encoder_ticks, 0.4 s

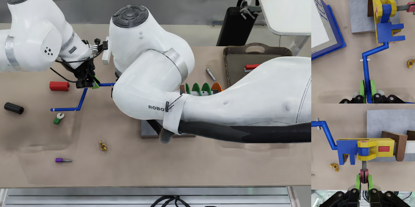R joints 15 5 36 -109 -4 114 52, 375 36 184, 1 0 -100, 3 -100 0, 14. L joints -25 -7 3 -129 -18 127 78, 473 175 160, 1 -27 -96, -100 -3 0, 10. Camera -13 -7 858, 51 -2 -86, -1 -100 2
2220,2110,2456,806,1997,3348,2642,14,1764,1968,2087,583,1846,3494,2930,10

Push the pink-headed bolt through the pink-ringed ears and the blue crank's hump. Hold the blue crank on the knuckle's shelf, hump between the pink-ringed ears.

2219,2131,2452,829,1985,3342,2638,0,1764,1968,2087,583,1847,3494,2930,0
